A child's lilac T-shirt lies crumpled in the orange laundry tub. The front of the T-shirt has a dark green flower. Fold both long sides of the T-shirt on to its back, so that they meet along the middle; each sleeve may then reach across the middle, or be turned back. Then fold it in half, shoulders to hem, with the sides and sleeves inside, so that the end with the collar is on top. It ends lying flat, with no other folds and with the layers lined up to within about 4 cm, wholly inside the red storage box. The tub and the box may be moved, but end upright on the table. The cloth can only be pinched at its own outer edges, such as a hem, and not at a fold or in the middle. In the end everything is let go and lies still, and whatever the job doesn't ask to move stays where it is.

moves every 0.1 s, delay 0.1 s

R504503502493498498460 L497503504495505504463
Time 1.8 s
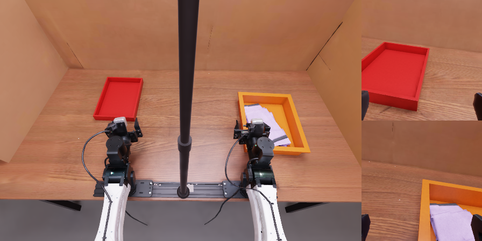C557 R574666359504506600600490497091 L442667361489505599599501511091

R508505504485496497460 L495507508491511509463
R509503506480493495469 L496507511488517512483
R504491507482489494487 L504500512489524514500
R501489508484486493493 L508491514491527515500
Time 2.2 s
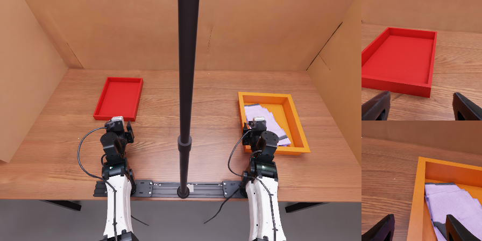C557 R579672359506524597599490497046 L436673363489517598599506510055

R502490508484486493500 L508489515492528517500
R504490509484486493500 L505489515493527518500
R506489510484486492500 L501490515494526518500
R507489512485487491500 L499492514494525518500
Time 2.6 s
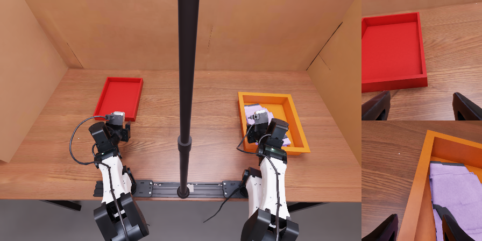C557 R581675360497552585599490510039 L437677367510535593597517483055

R509489512485487491500 L496493515494524519500
R512491512485488491500 L494492516494524519500
R514491513485489491500 L491492517495523519500
R515493513484489490500 L489493518495523520500
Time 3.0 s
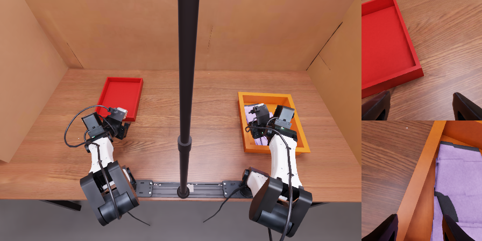C557 R583677362490572568597491524039 L436680370525552582588523458055

R517495513483490490500 L488494518495522520500
R518497513484490490500 L487495518495522520500
R519501513484491490500 L486498518494521520500
R518505512483490490500 L485500518493521520500
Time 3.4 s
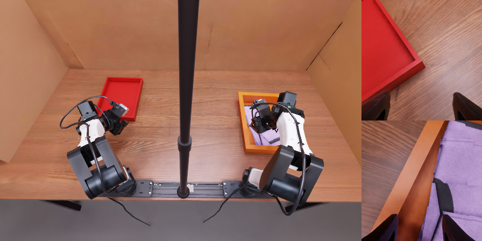C557 R587678364488586550594494532039 L435682372532564570575527440055

R517508513482490490500 L486501518493522519500
R517512513482490491500 L486502518492522519500
R517514513482490491500 L486503518492521519500
R517516512481490491500 L485503518492521519500
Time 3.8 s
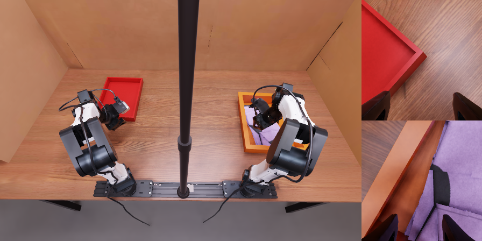C557 R592684365490597523591500542039 L432685376535578551554528421055

R517516512481490491500 L484504517491520518500
R514509510488492493500 L484505518490520518500
R510502509496495495500 L484506518490521518500
R506496507500496497500 L484506517490521518500
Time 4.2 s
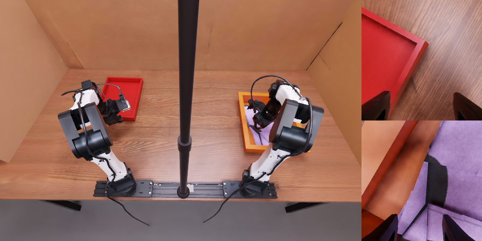C557 R596691367494600503588504548039 L429688380531589534533523408055

R503495508501497498500 L484506516489520518500
R502496507501497498500 L485506516490519517500
R502497507 L486505515491517515500
R501498505 L487504512492514513500
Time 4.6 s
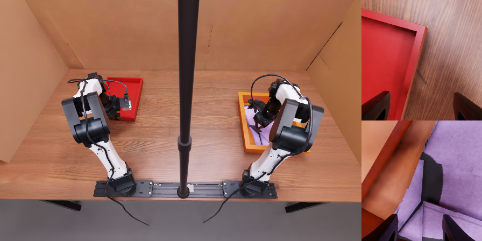C557 R597690368496600503587502550039 L426691383522596516511514402055

R500499503 L489502510496510509500
L491502510496509508500
L492502510495509508500
L492503512494510509500
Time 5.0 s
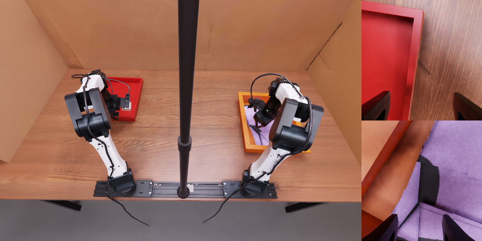C557 R597690369497600503586501551039 L423692385515599507500508400055

L492504511494511509500
L493502509497508506500
L495501507499505504500
L497499506500503503500
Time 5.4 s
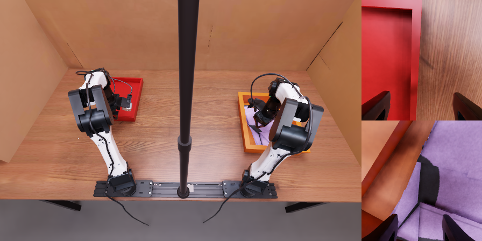C557 R597690369497600503586501551039 L422694386509600501492502400055

L498499506
L499499506
L499499507
L500499505
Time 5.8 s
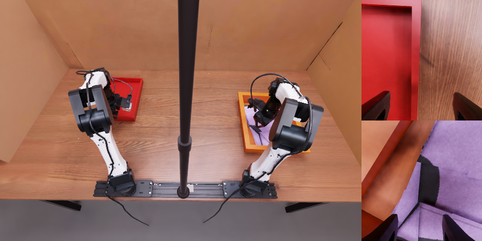C557 R597690369497600503586501551039 L421694386508600501490502400055

L500500503
hold
hold
hold
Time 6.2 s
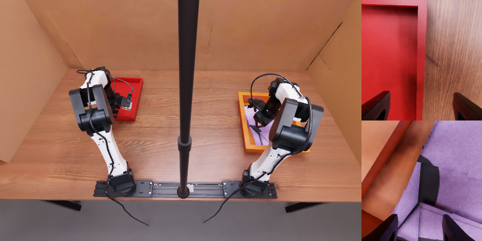C557 R597690369497600503586501551039 L421694388507600501489502401055

hold
R500507501505502504491 L500515500
R499515502509504507491 L500530500
R496517498508504508500 L501534496
R494520491509504511500 L503535490496500498500
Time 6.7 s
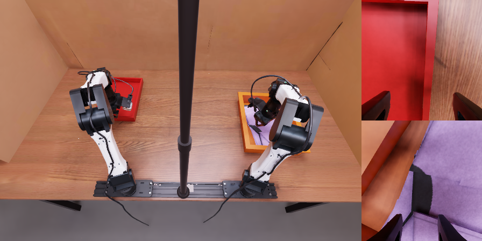C557 R597692371495599509587500550031 L421697389507600503489504401055

R494520495514505512500 L502530492497500499500
R493520494514505514500 L502524493
R491519493513504514500 L502520492
R490516494511503512500 L502514492
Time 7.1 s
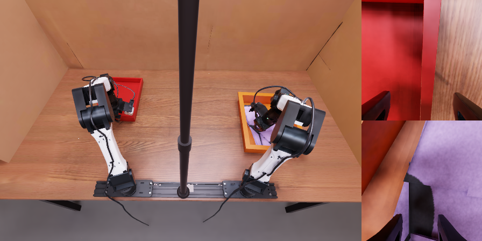C557 R598700371488597522590501545031 L421705389507600502489502401055

R490513494509502510500 L502510493
R492510494506501507500 L502508493
R493509494503500505500 L502507494
R494507493501500504500 L502507494
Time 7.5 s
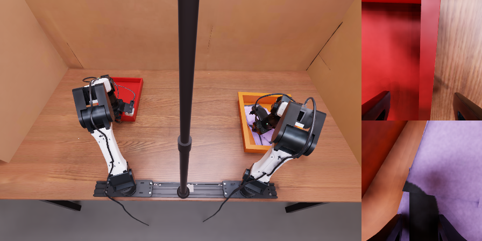C557 R597704372482593531590503543031 L421707388507600501489502401055

R495506492501500503500 L501506495
R495505492500500503500 L501503497
R495505491500500503500 L500502498
R496505492500500503469 L500501499500500500460
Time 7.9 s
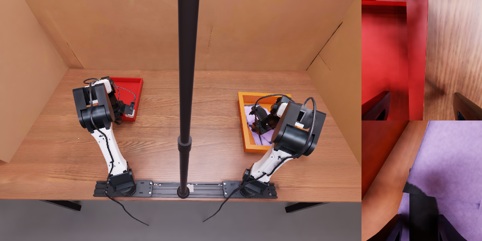C557 R597705372482593532590503543031 L422708387508600500489501401055

R495505492500500503469 L500500500500500500460
R496504492499500502490 L500500500500500500467
R497503493499500502490 L500499500500500500485
R498503494499500501490 L499499499499499500493
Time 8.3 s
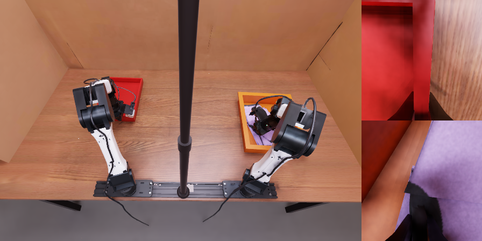C557 R597705371480592533590504543011 L422708387507600501488502401008

R498502495 L499499499500499500493
R499502496 L499499499500499500493
R502489499 L500487499500498500493
R505475501499502500490 L501475499500497500493
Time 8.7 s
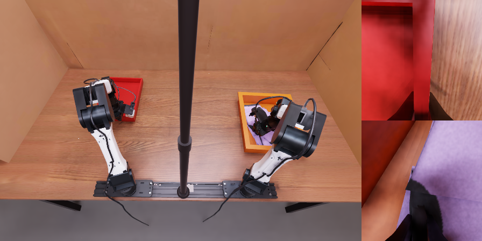C557 R596705370479592533590505543012 L422708388507600501488502401008

R509462507 L508474496500490500493
R515452514504503497490 L514476495501483500493
R517448517505504496490 L520481494502476501493
R518446521507504495490 L521483493503472501493
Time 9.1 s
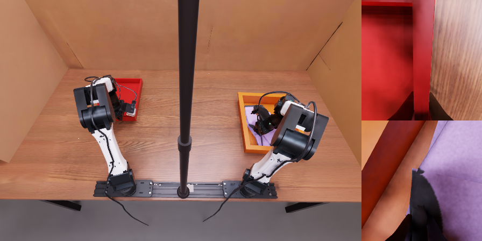C557 R595699367476593527590511542012 L424706386507600498492499400008

R519445522507504495490 L520485493504468501493
R519444521507505495490 L519486495504466501493
R519443521508506495490 L518486498504465501493
R518443520508506495490 L515486500504464502493
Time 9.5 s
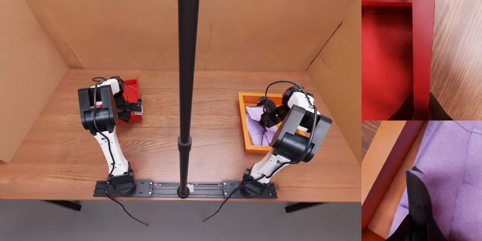C557 R598685369476593527591512539012 L433705383508600499516497401008

R518442519508507495490 L513487502504464502493
R517442518508507494490 L512487503504464502493
R517443518507508495490 L510487505504464502493
R516444517507508495490 L509487506504464503493
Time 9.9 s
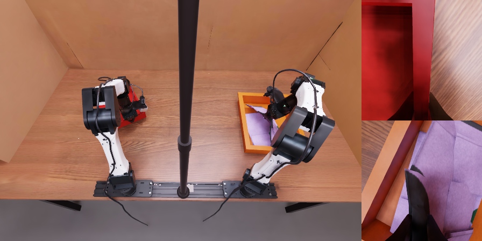C557 R601673371478593529593511536011 L439705383507600500540497408008

R516446517507509495490 L507487507504464503493
R516451516507510496490 L505487509504465503493
R516453515507510496490 L502487511504466503493
R516453514507511496490 L501487514504467503493
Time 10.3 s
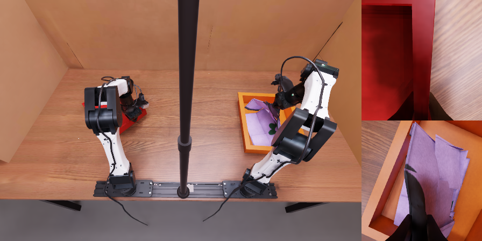C557 R604657374483593533596508529011 L442705384506600502569497427008

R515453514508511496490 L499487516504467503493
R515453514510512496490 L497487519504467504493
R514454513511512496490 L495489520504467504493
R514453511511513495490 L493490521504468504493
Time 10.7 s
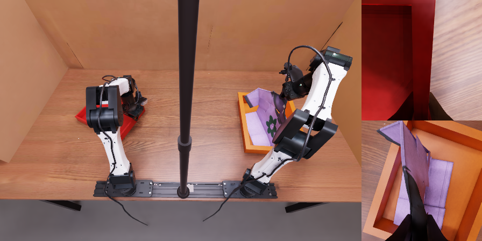C557 R607644376488591540598504520012 L443704386505600502587497450008

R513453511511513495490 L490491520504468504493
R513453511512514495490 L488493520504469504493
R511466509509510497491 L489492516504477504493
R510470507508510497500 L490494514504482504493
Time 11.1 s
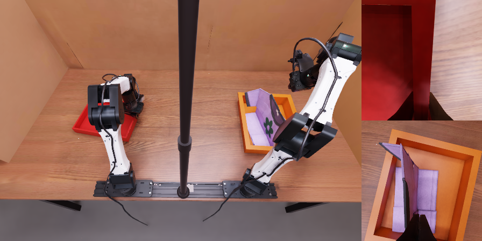C557 R609632378496587549600499510000 L443705390503600503597498474008

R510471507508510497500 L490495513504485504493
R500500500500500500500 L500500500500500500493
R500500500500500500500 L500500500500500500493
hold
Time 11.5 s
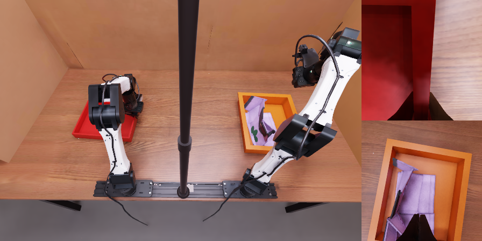C557 R610629378498586551600499505000 L442706390501600503598499483008

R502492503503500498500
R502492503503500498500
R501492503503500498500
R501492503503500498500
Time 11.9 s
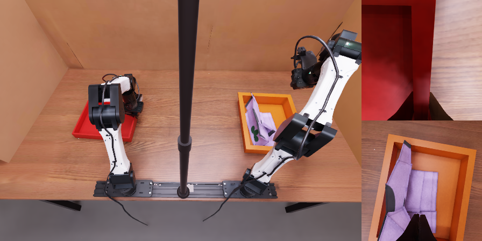C557 R610630378498587550600500505000 L442706390501600503598499483008

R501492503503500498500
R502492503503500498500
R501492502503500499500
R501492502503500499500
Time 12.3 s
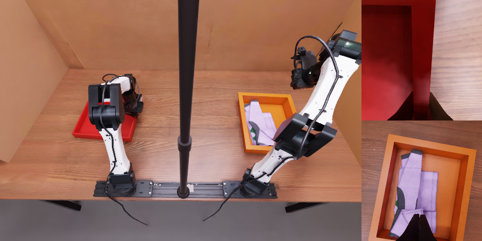C557 R610630378498587550600500505000 L442706390501600503598499483008

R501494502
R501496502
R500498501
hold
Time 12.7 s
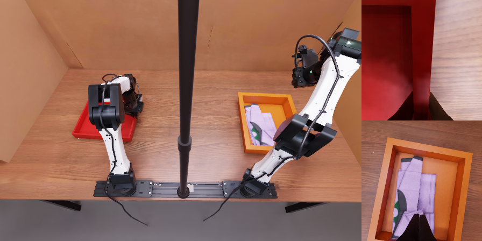C557 R610628378499586552600498505000 L442706390501600503598499483008

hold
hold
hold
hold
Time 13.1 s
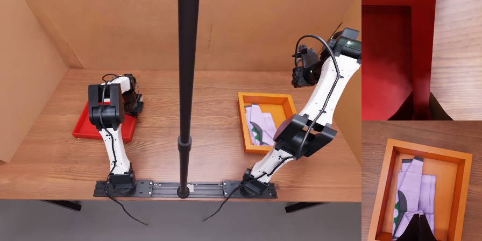C557 R610628379499585552600498505000 L442706390501600503598499483008

hold
R497516499496499499535 L498500502501499500493
R494531498492498499535 L496501504501497501493
R490544493488498499520 L495502505502495501493
R491531492490498498500 L495501505502495501493
R490528491491498497500 L494502506502494502493
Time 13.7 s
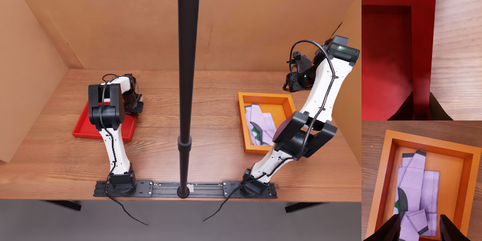C557 R610638380497589546600500506035 L442706390501600503598499483008

R490531491491498496500 L492503508502492502493
R487541490488497497500 L491504510503491502493
R491530490490498498500 L491502509503491502493
R492530490490498497500 L493500508503492501493
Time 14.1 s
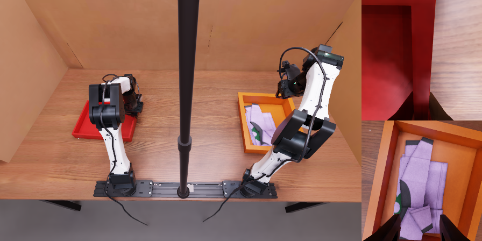C557 R607648379496592538600500510035 L441707391500600504599501484008

R491534492490498496500 L494499506502493501493
R488544491487497497500 L495499506502493500493
R491531491490499497500 L495499506502493500493
R493533491489499497500 L495499506502493500538
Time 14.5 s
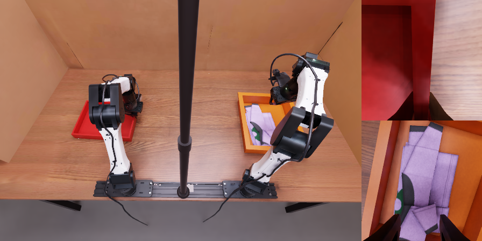C557 R604659378496595530599500513035 L441707392499600504599501485008

R492539491488499497500 L496499506502494500538
R490549490485498498500 L499499505502496500524
R492539491487499498500 L501499504
R493539491487499498500 L502499503
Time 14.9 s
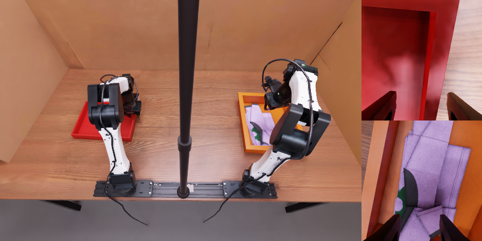C557 R601669377497598521599500515035 L439707393499600505600502492044

R492541491488498497500 L502499502
R490549489485497497500 L502500501
R491539488487498498500
R495524490491500498500 L501486500
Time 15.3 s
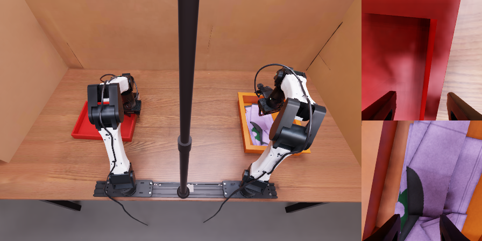C557 R599680377497599512598501518035 L439707393499600506600502493044

R499511492495500498500 L501471499
R499508493496500498500 L500472500
R498508493495500498500 L498466500
R498508492495500498500 L496457497
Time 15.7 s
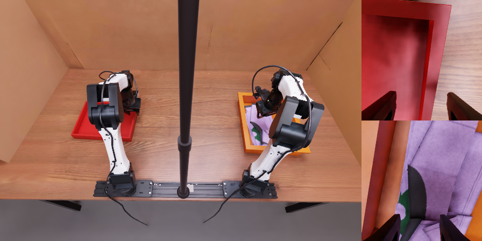C557 R598683376498600510598501518035 L439703393499600504600501493045

R498507494496500499500 L489449494504502501493
R499506495497500500500 L482448492505502501493
R499504497 L481459491504501501500
R499502498 L478466487504502501500
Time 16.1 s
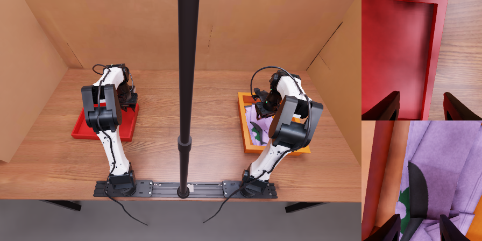C557 R598684375499600507598500518035 L436691391499600504600501493038

L476469483503502500500
L474468480502502500500
L481473486503503501500
L485476489504504501500
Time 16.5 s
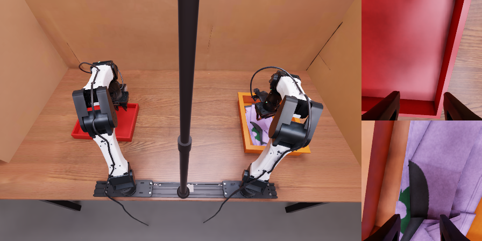C557 R598685375499600506598500518035 L428684387499600504600501494038

L488478488503504501500
L486478487502502501500
L487478489503502501500
L490480491503502501500
